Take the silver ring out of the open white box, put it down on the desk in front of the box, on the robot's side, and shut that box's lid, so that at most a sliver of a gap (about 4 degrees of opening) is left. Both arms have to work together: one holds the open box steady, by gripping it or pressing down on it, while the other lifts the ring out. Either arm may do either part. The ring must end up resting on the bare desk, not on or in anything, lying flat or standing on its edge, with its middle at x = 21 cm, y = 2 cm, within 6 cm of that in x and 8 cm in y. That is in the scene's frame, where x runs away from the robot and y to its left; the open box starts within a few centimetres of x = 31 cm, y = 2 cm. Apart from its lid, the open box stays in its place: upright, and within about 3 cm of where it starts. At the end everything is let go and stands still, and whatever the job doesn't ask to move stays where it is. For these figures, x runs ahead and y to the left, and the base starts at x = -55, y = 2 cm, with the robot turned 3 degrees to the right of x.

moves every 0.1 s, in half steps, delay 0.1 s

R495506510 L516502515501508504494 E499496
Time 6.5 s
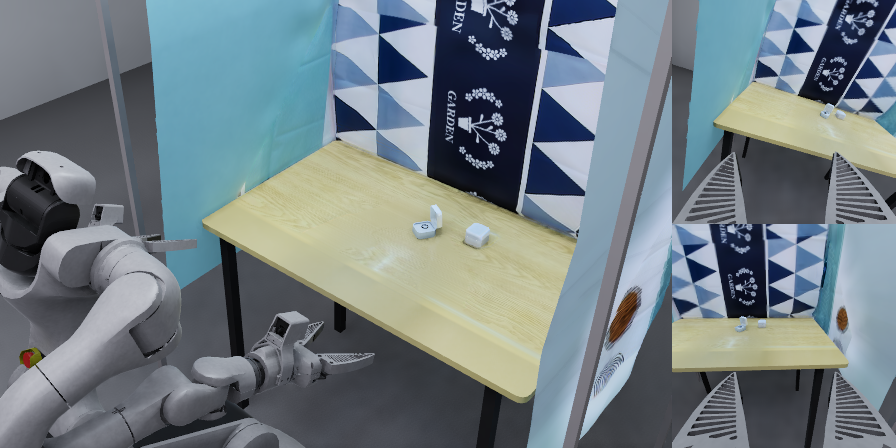C535 R501764536565535568572500431118e373725434 L405767624565537566576470442119e303728500 E500530

R489510521500498500500 L533504530500516508494
R486514526 L557496540501524510485e494620626
R486518529499496501500 L569492545504526510489e501624660
R489514521 L555492536505520509495
R489514524499498499493 L555494533503520509487
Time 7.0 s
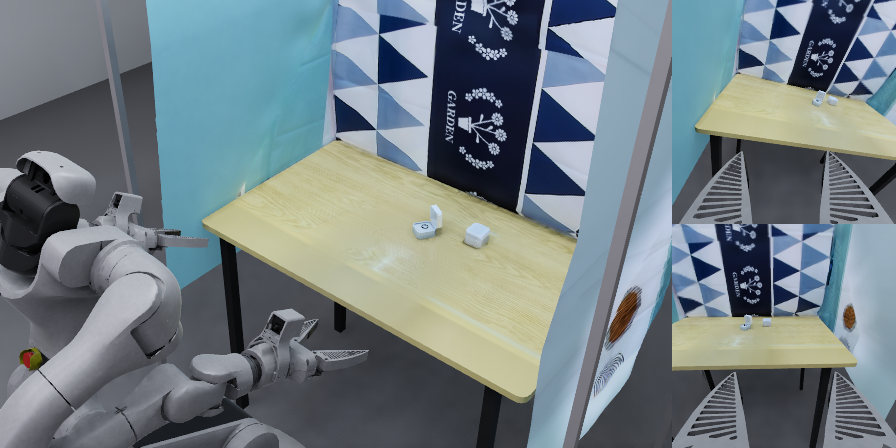C535 R497767542563535569574501433118e374726433 L415770632572543555568476430100e303747524 E500530

R485518528499498499493 L561502533501524513487
R488514528 L560498535501522513494e531552660
R486518532500496500496 L564496528501524516486e504514681
R480526540499494501495 L566504527503526521486
R485520531 L544504527505520517493e480458661
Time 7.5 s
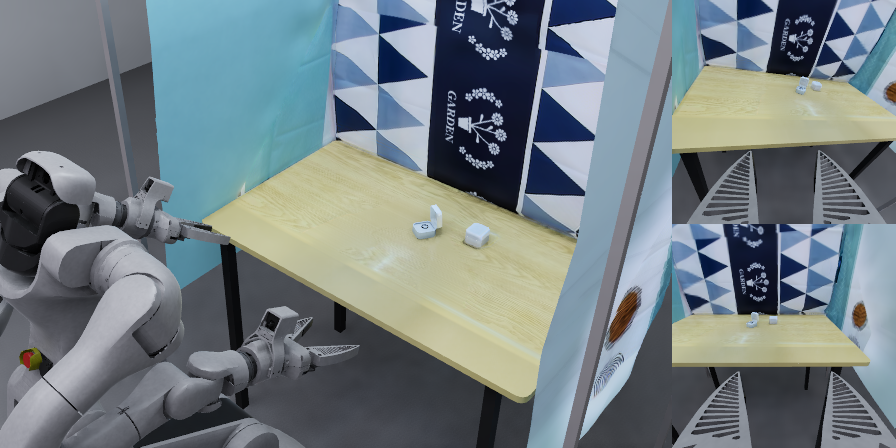C535 R493772550560536571576501435107e376730434 L430772636576553538555481418070e308755560 E500530

R483522532500498500495 L538506511505520523488e484434656
R477530540500496500496 L546510490500526527487
R477530546499494499494 L550510481503526530485e532416667
R478526544 L547504483505522528494e541404650
R483520532500496500500 L536498489504514519500
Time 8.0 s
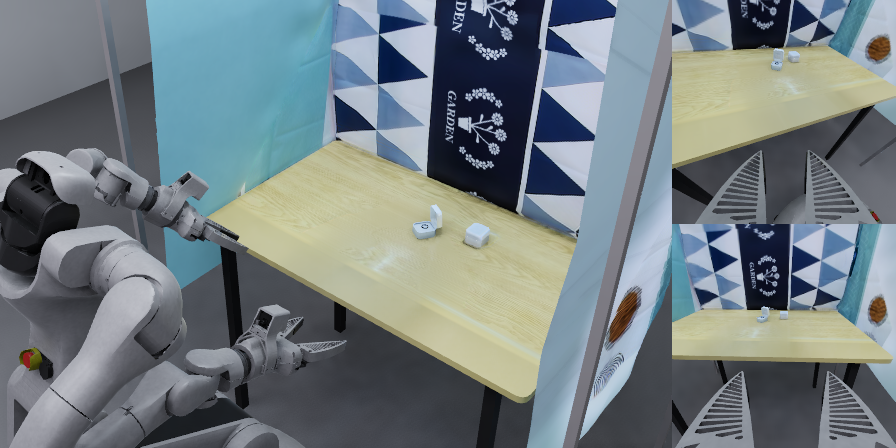C535 R487779559558537573578501437098e379734435 L442777628569569521538490408050e310739597 E500530

R486518526 L535492497505510517493
R485520531500496500500 L546500471502512517493e553400598
R483522532 L553492478504510519500e570396596
R492512521499498499500 L534482504507504510500
R492512521499498499493 L544472506505504506494
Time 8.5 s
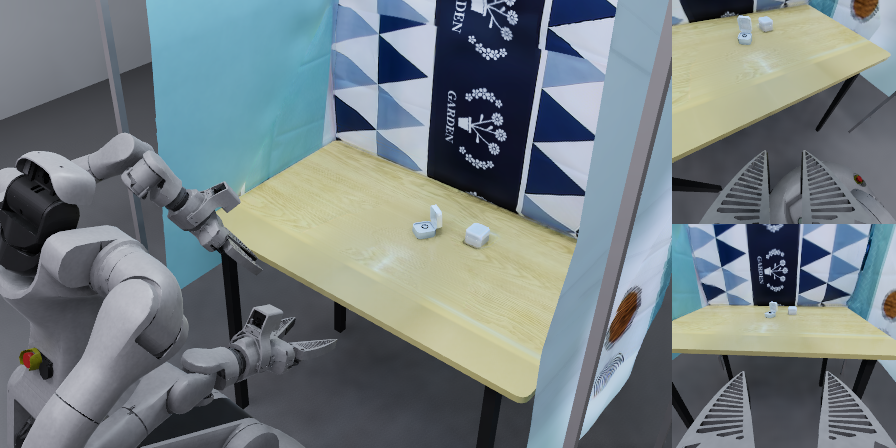C535 R483784565556537574580501439098e380738438 L451779620559579515530495405042e324719619 E500530

R485518525499496501493 L549496471501508513494e578408561
R482524528 L562486470502508514500e598376570
R491518519 L552468501505502506500e572400548
R492516518499498499500 L559462499507502505494e581404537
R489516521 L560478477503506509494
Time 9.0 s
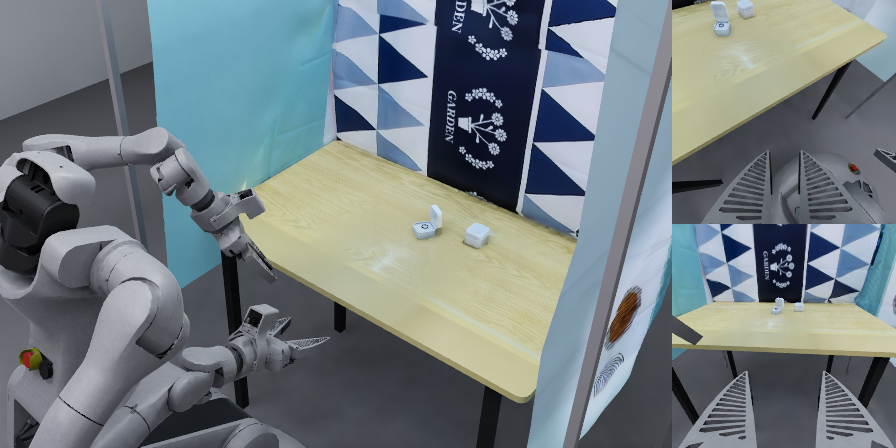C535 R480788570554539575581501441091e381740440 L459784609549587509524497403034e343702630 E500530

R488516525500496500500 L575470472503506509500
R494510517 L557476482503504506500e586426507
R492510515 L554474482504504504500
R488514517 L549488471501504507500
R492510518 L545494466500506508500
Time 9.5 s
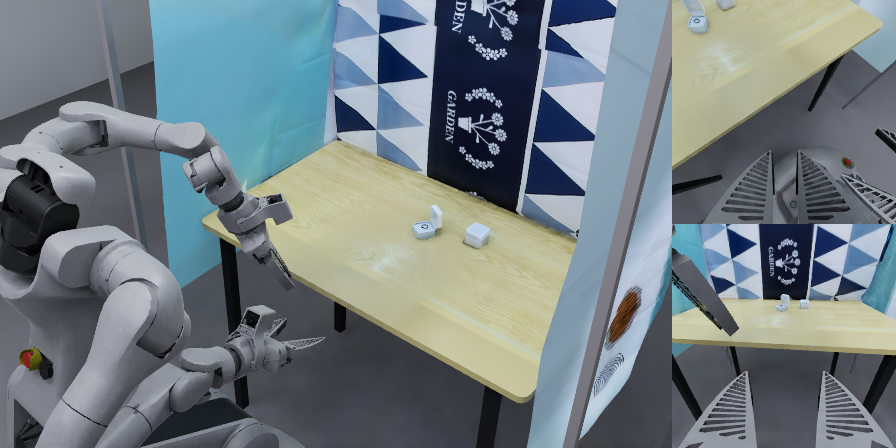C535 R477792574552539576582501443091e382742441 L471782602541591507520499402030e363686632 E500530

R495508515501498499500 L539492475501504507500
R498504510 L522498485e543458487
R497502508500498500494 L520496489501502501493
R497504508500498500494 L523492490500502503493
R495506510 L518498484e535462484
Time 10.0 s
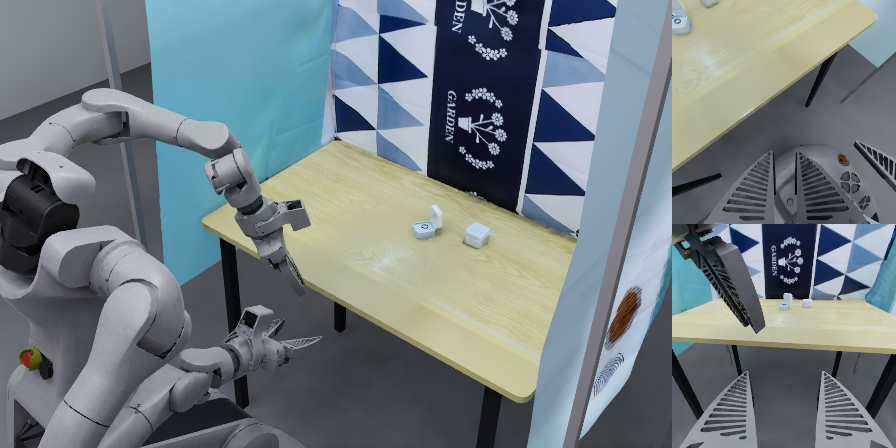C535 R476794576552539576583501444085e383743442 L477782597537593506518500402023e375679629 E500530

R494506508 L512500486e532456484
R494502508 L519488494500500500500
R497500508 L516492494
R498500507 L510500490500502503500
R500500506 L507502490e526460481
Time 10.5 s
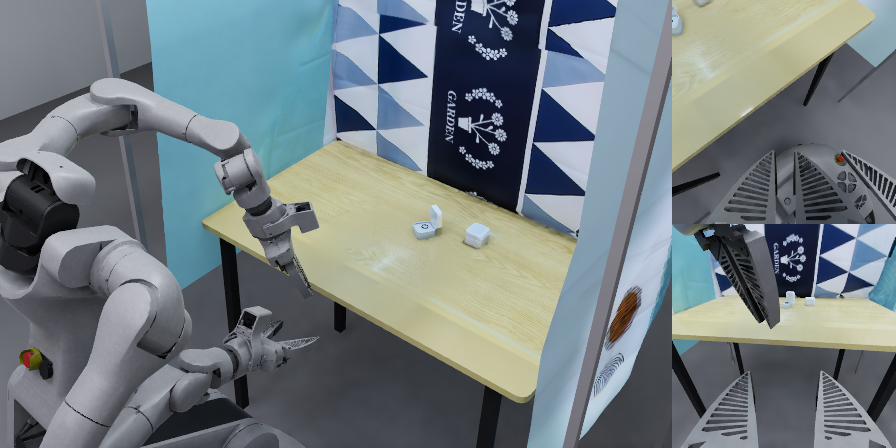C535 R475795577551539577583501444085e383744443 L480782595535593506517500401023e381673626 E500530

R500500506 L506502492e526450478
R501498504 L514486501
R503496503 L510490499
R503496503 L501498499
R503496503
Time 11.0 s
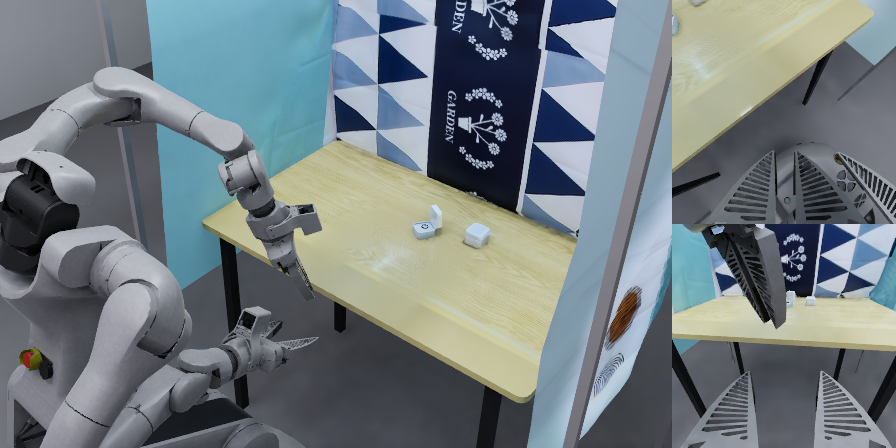C535 R475796577551539577583501444085e383744443 L480782594535594506516500401023e384667624 E500530

R503498503
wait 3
B505501501
B510501500
B515502500
B519503500
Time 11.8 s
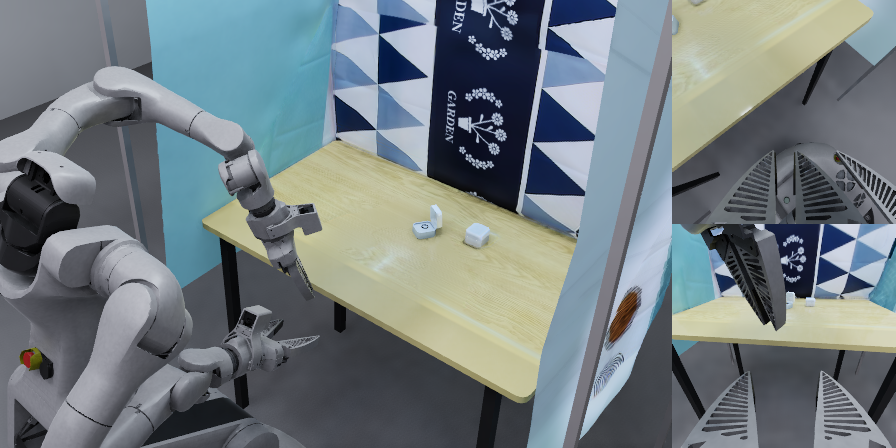C535 R475795578551539577583501444085e384744444 L481782595535594506516500401023e385667625 E500530

B521503500
B522504500
B522504500
B522504500
B522504500
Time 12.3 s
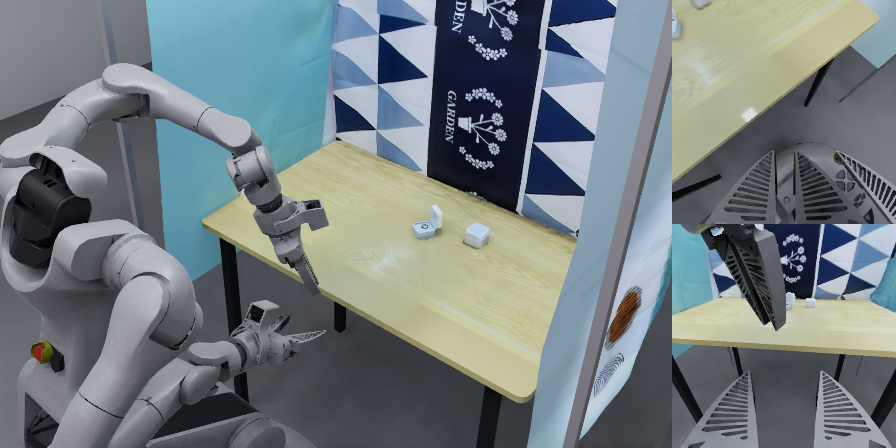C535 R479795583551539577583501444085e387744449 L485782599535594506516500401023e388667629 E500530

B522504500
B522505500
B522505500
B522505500
B523505500
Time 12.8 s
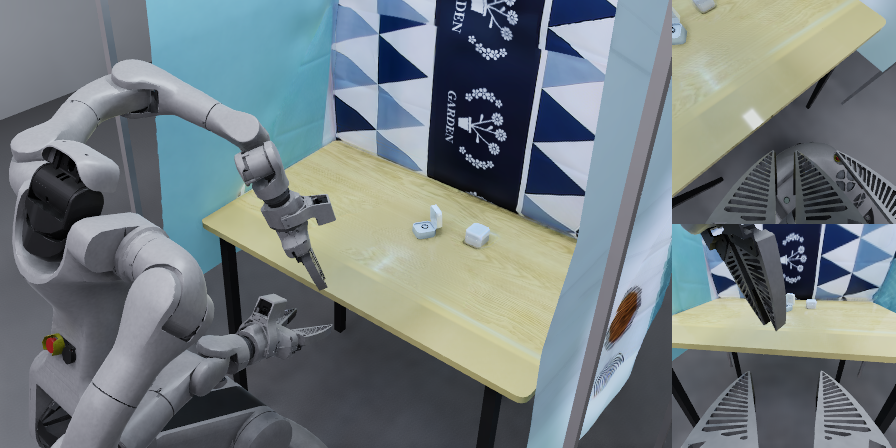C535 R483795588551539577583501444085e391744453 L488782604535594506516500401023e392667634 E500530

B523504500
B523504500
B523504500
B522504500
B522505500
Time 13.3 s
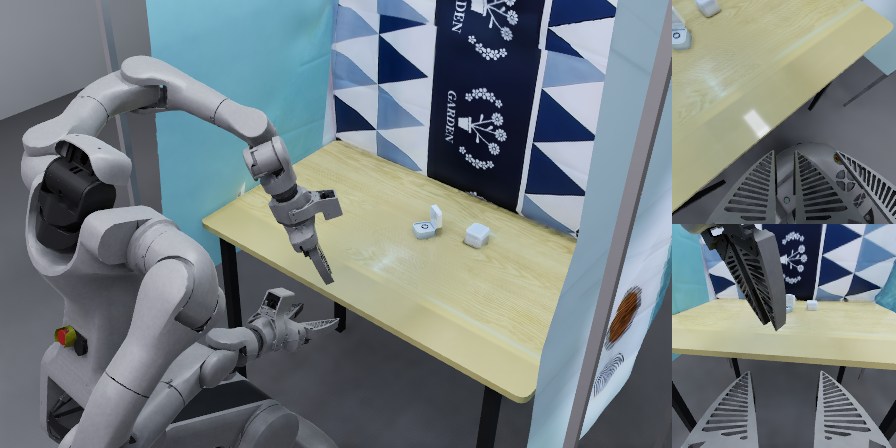C535 R486795593551539577583501444085e395744459 L492782609535594506516500401023e395667639 E500530

B522505500
B522505500
B522505500
B522505500
B522504500
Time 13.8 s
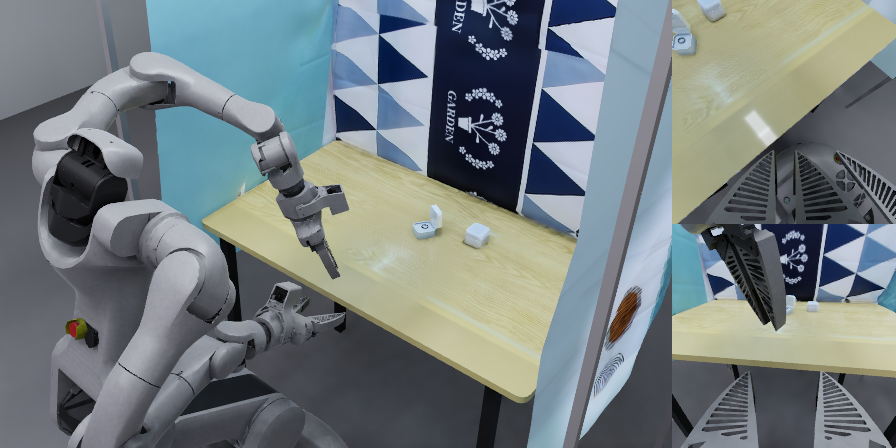C535 R490795598551539577583501444085e398744463 L495782614535594506516500401023e399667644 E500530

B522504500
B523504500
B523504500
B523505500
B523505500
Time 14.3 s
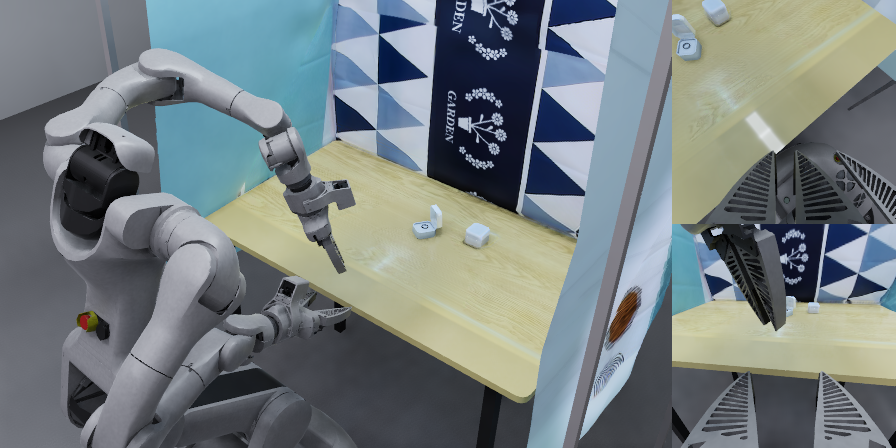C535 R494795603551539577583501444085e402744468 L499782619535594506516500401023e403667649 E500530

B522505500
B522505500
B522504500
B522504500
B522504500
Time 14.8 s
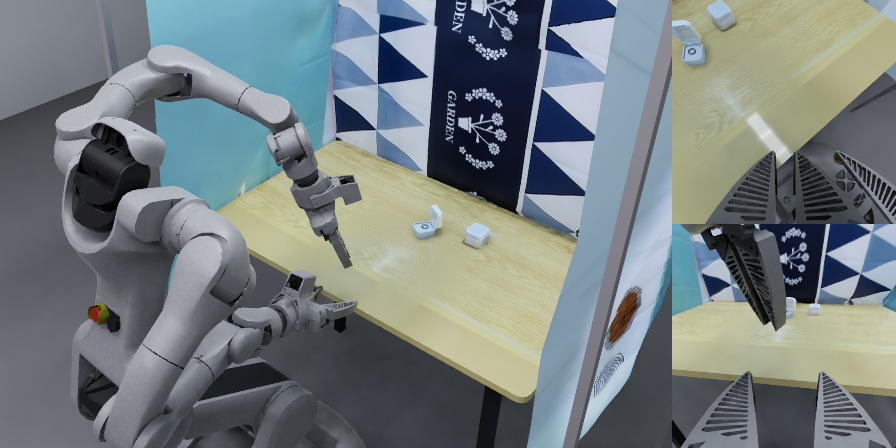C535 R497795608551539577583501444085e405744473 L503782624535594506516500401023e406667654 E500530

B523505500
B523505500
B523505500
B523505500
B522504500
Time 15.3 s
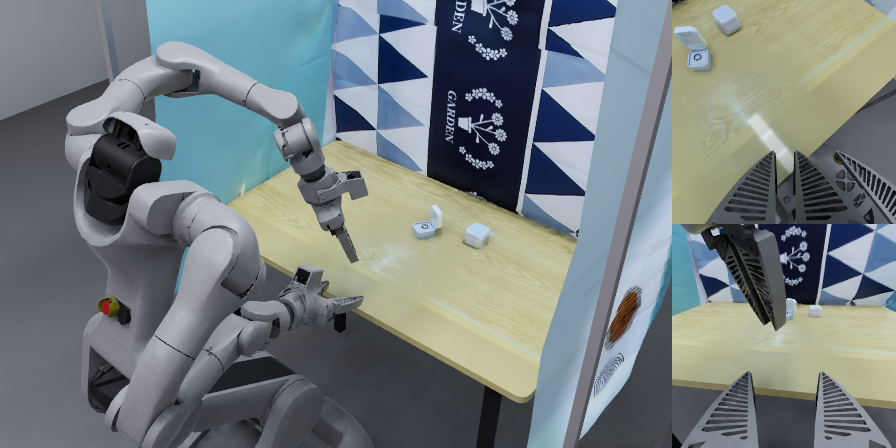C535 R501795613551539577583501444085e409744478 L506782629535594506516500401023e410667659 E500530

B522504500
B522504500
B522505500
B522505500
B522505500
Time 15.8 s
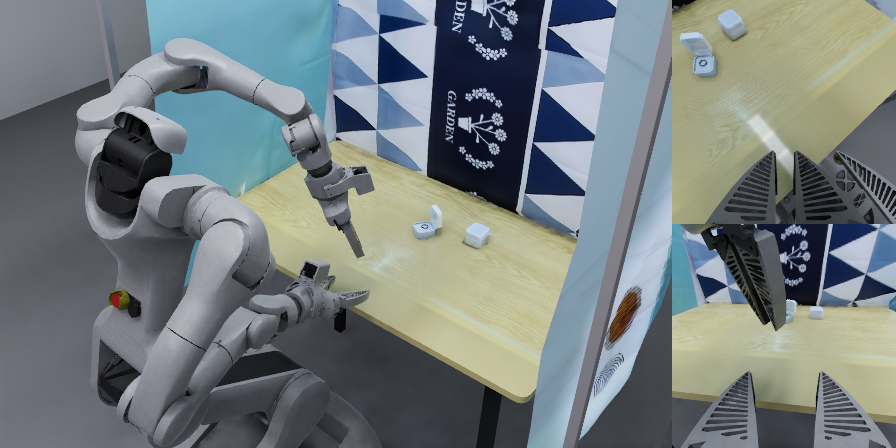C535 R504795618551539577583501444085e413744483 L510782634535594506516500401023e413667664 E500530

B522505500
B522504500
B523504500
B523504500
B523505500
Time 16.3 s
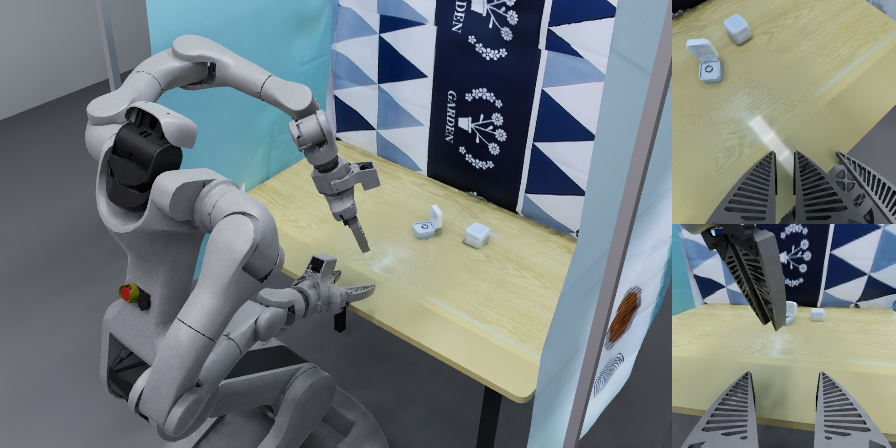C535 R508795623551539577583501444085e416744488 L513782639535594506516500401023e417667669 E500530

B523505500
B522505500
B522505500
B522504500
B522504500
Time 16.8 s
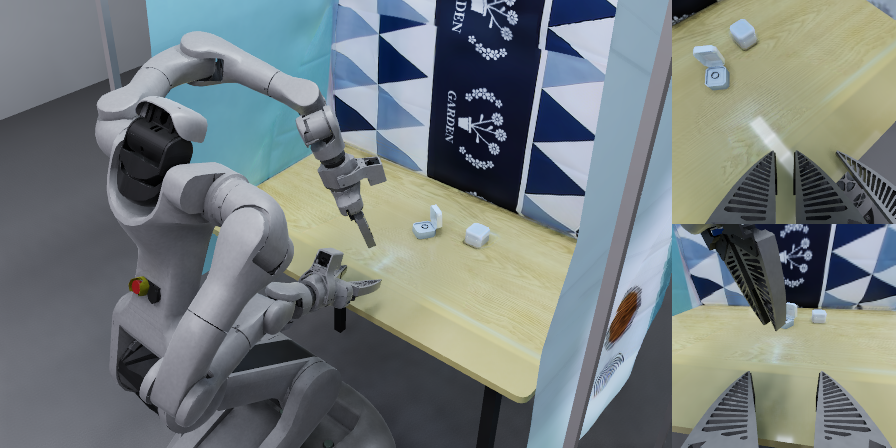C535 R512795628551539577583501444085e420744493 L517782644535594506516500401023e421667674 E500530

B522504500
B522504500
B523505500
B523505500
B523505500
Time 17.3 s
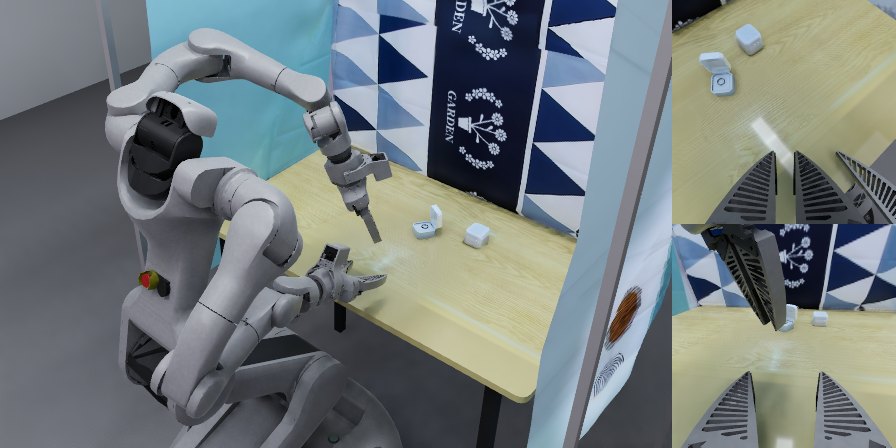C535 R515795633551539577583501444085e423744498 L521782649535594506516500401023e424667679 E500530

B523505500
B522505500
B522504500
B522504500
B522504500
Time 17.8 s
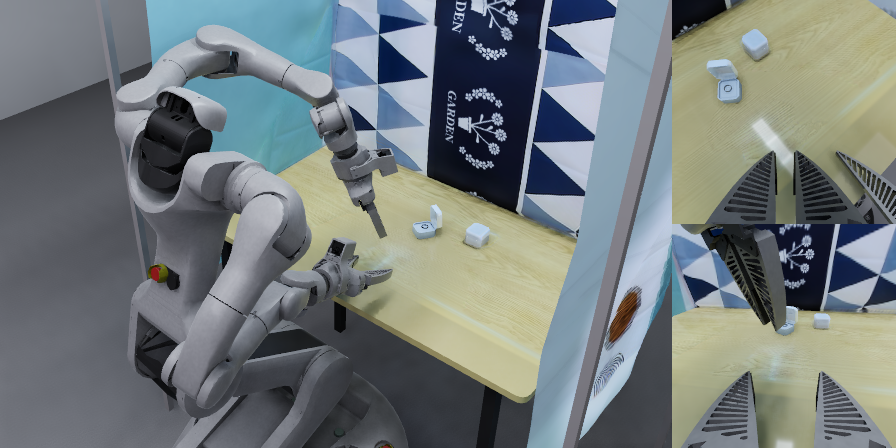C535 R519795638551539577583501444085e427744503 L524782654535594506516500401023e428667684 E500530

B522504500
B522505500
B522505500
B523505500
B523505500
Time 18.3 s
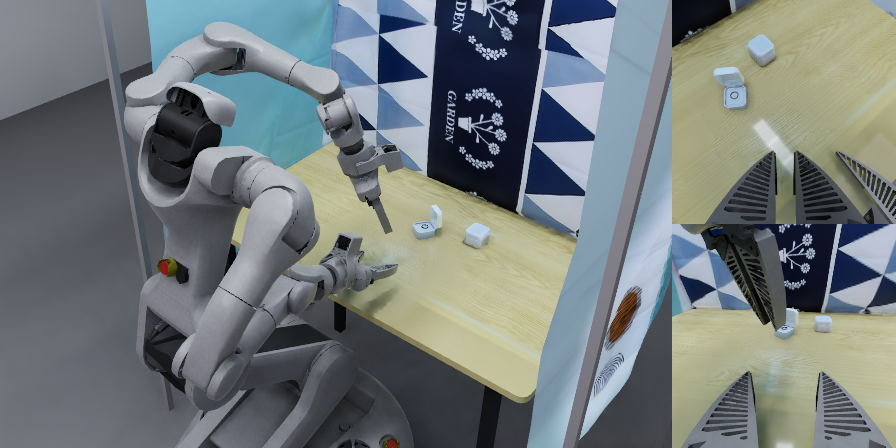C535 R522795642551539577583501444085e431744508 L528782659535594506516500401023e431667688 E500530

B523504500
B523504500
B522504500
B522505500
B522505500
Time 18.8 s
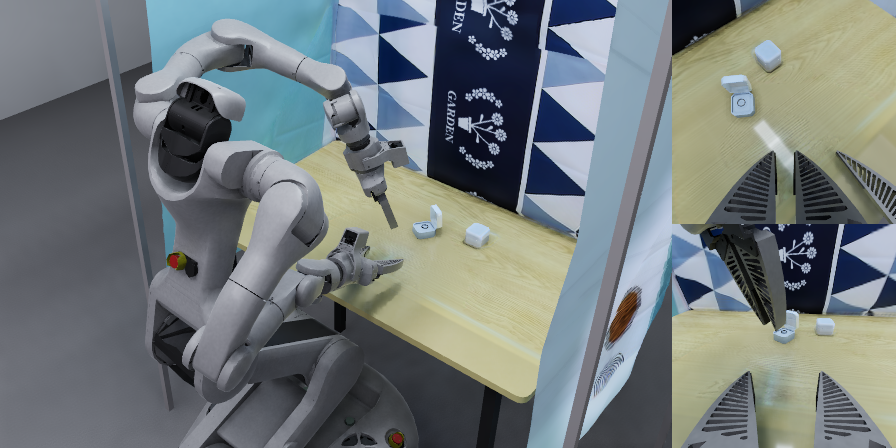C535 R526795647551539577583501444085e434744513 L531782664535594506516500401023e435667694 E500530

B522505500
B522505500
B522504500
B522504500
B523504500
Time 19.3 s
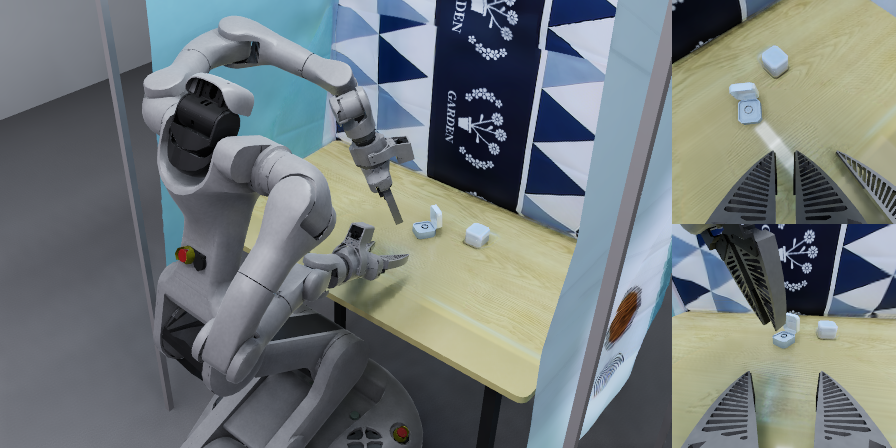C535 R530795652551539577583501444085e438744518 L535782668535594506516500401023e439667698 E500530

B523504500
B523505500
B523505500
B522505500
B522505500
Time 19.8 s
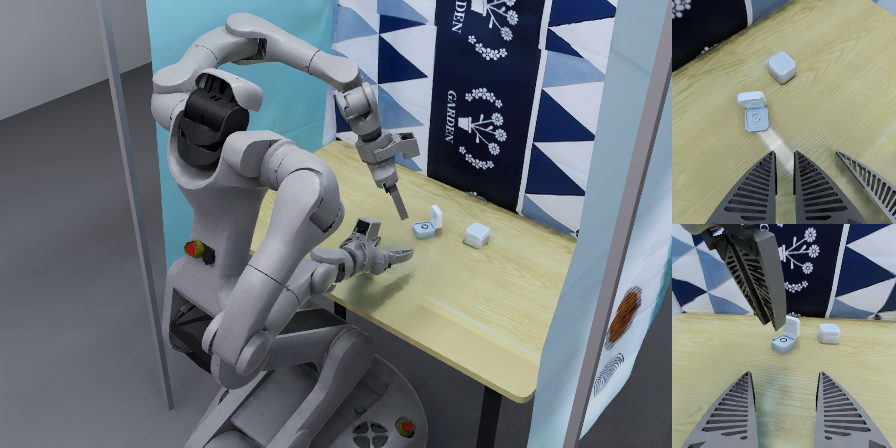C535 R533795657551539577583501444085e441744523 L539782674535594506516500401023e442667703 E500530

B522505500
B522504500
B522504500
B522504500
B523504500
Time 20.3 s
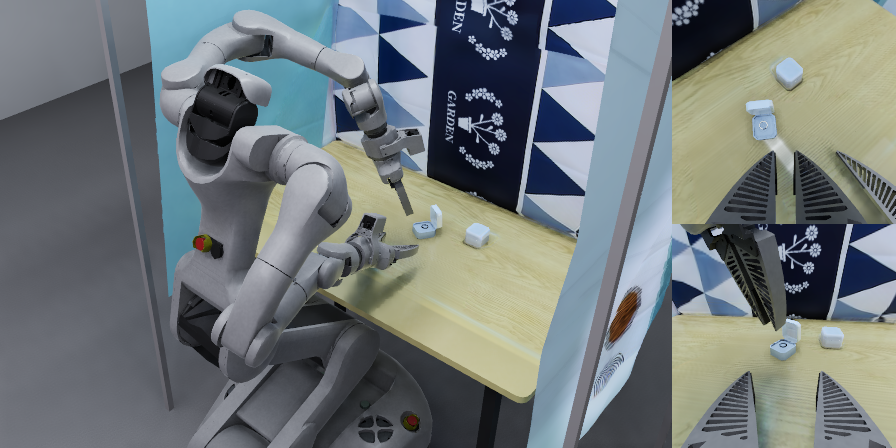C535 R537795662551539577583501444085e445744528 L542782678535594505516500401023e446667708 E500530

B523505500
B523505500
B523505500
B522505500
B522504500
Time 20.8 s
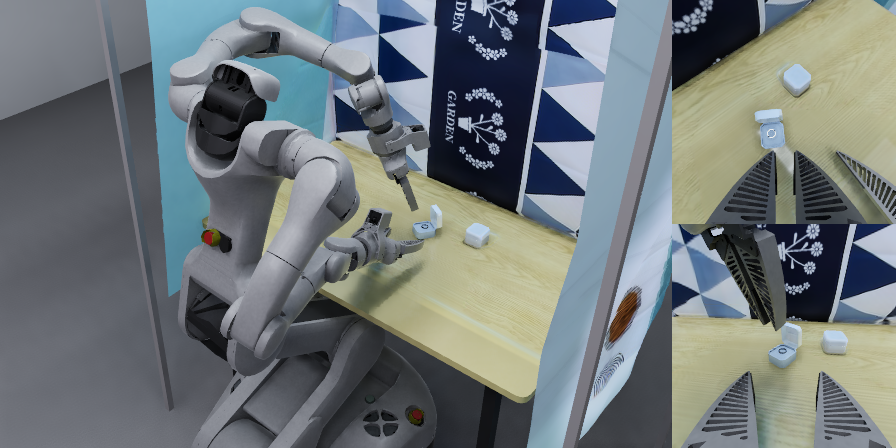C535 R540795667551539577583501444085e449744533 L546782683535594505516500401023e449667713 E500530

B517504500
B512503500
B508503500
B505502500
hold
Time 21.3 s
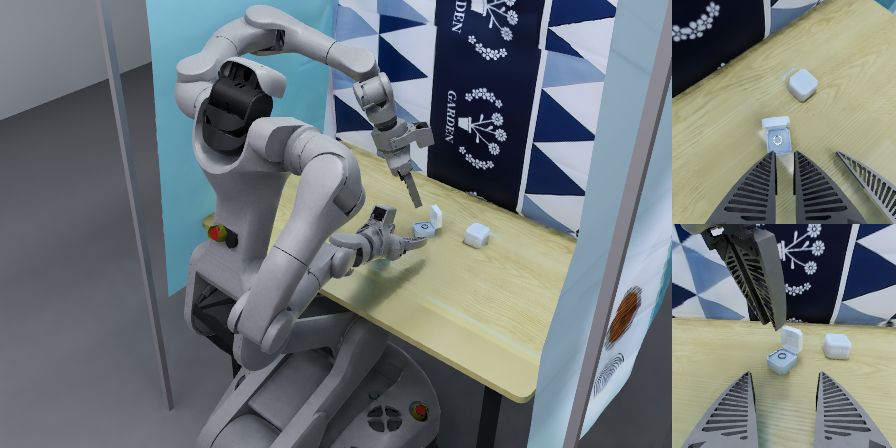C535 R543795670551539577583501444085e451745537 L548782686535594505516500401023e452667716 E500530

hold
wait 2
R508510520 L504510502500498506500
R517520542 L507518505498496510500
R525528556499498499500 L507524507498496513500e546480468
R529530558 L507528507498496513500e550476462
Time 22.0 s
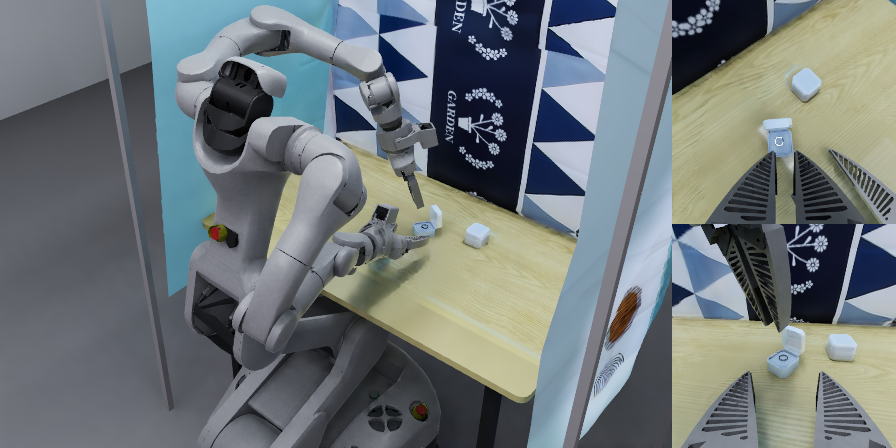C535 R546799677551539577583501444085e453748542 L548786687529596505519499402023e457667714 E500530

R522522542 L514508506500498508500
R521520535 L514512503500498508500
R522522529 L508522503497496511500
R519520526 L504526502497496511500e541496465
R515514525 L503526500497496511500e541496462
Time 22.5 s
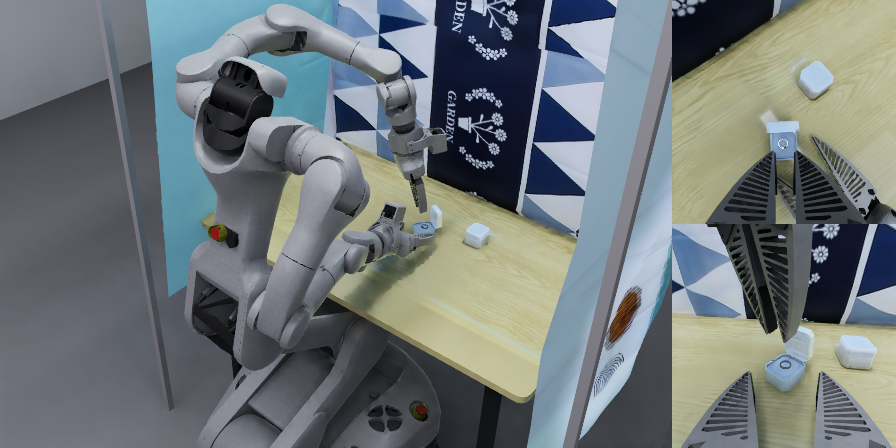C535 R551804685551539577583500445085e458755550 L551791689520598504523499403023e466665707 E500530

R512510522 L513514502500498508500
R511510517 L510514502500498508500
R507508510 L500514497498498507500
R505506509 L499514496
R505506509 L499512499498500504500
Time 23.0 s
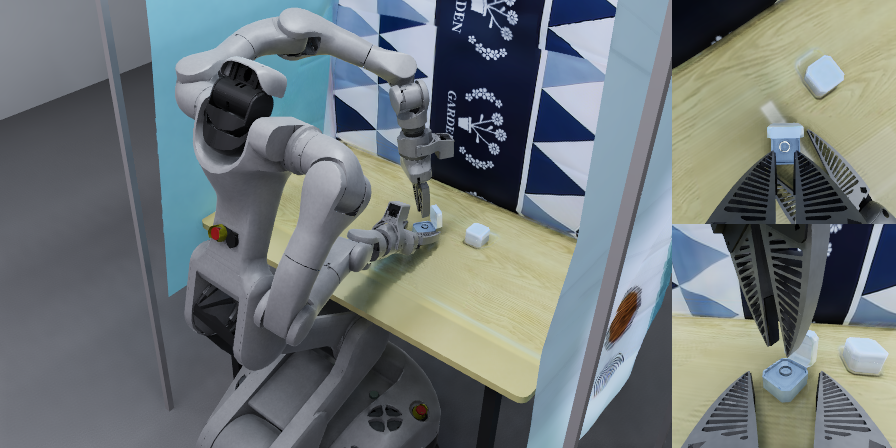C535 R553805689551538577583500445085e461757555 L553793690515599504526500403023e473666700 E500530

R505506509 L499512499e518502481
R505506509 L499512499498500504500e518502481
R505506509 L504504499498498504500
R504506510 L503506500
R503506506 L497508497
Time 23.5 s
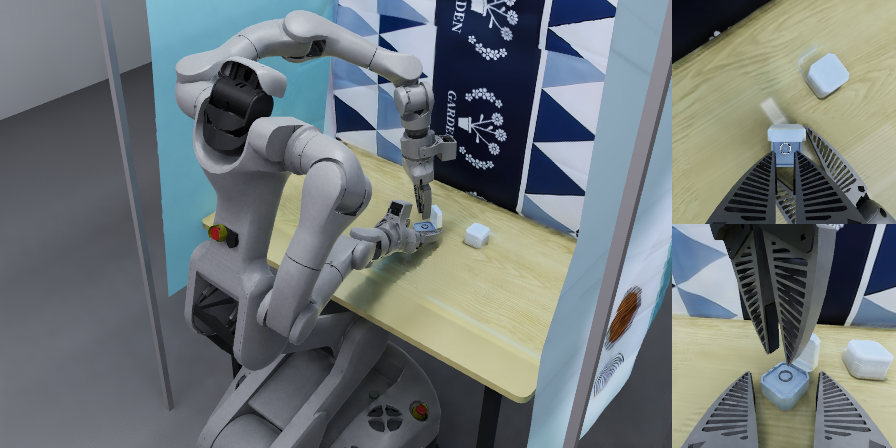C535 R555805691551538577583500445085e462758556 L554795691512599503527500404023e476666697 E500530

R500506503 L496506496
R500506500500500503495 L497504497
R499504499500500503495 L497504497
R499504499499500501492 L496504498
R497504500499500501492 L497504497
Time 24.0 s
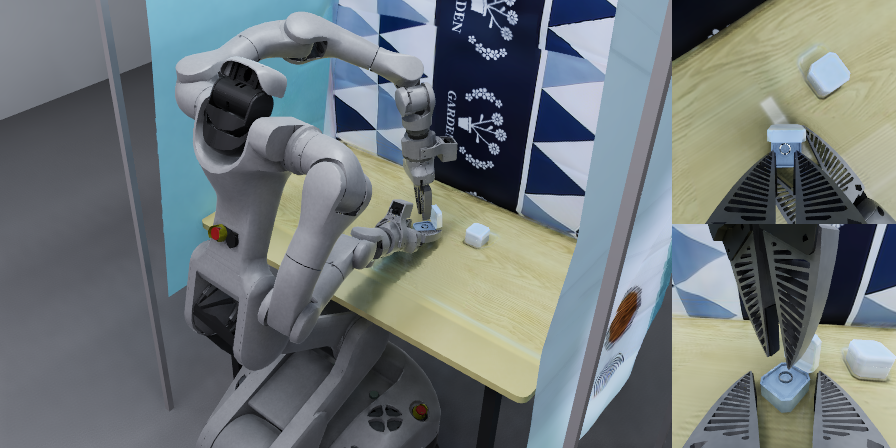C535 R555806692551539577583500445078e462758557 L553795691512599503527500404023e476667697 E500530

R499500501500500500492
R500498500500500500492
R500498500500500500492
R499500501500500500495
R499502501500500500506
